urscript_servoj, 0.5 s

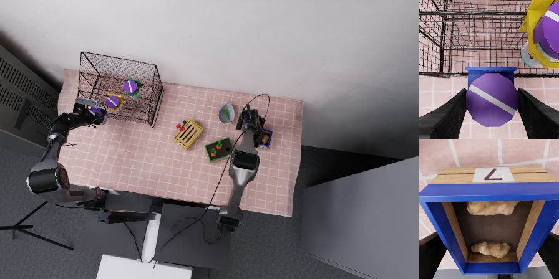R joints -6 124 -87 -22 60 -74, 403 -400 37, -6 -35 -93, 99 -16 0, 99. L joints 20 88 -54 -27 35 41, 359 371 144, 50 -3 -87, -5 -100 0, 59. Camera -6 -209 1212, 29 4 -96, 14 -99 1
servoj([-0.1048, 2.1725, -1.5209, -0.3862, 1.0518, -1.2973]) # right
rq_move(2) # right
servoj([0.3478, 1.5418, -0.9500, -0.4721, 0.6062, 0.7142]) # left
rq_move(105) # left

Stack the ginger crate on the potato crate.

rq_move(11) # right
servoj([0.3450, 1.5482, -0.9417, -0.4752, 0.5992, 0.7227]) # left
rq_move(195) # left
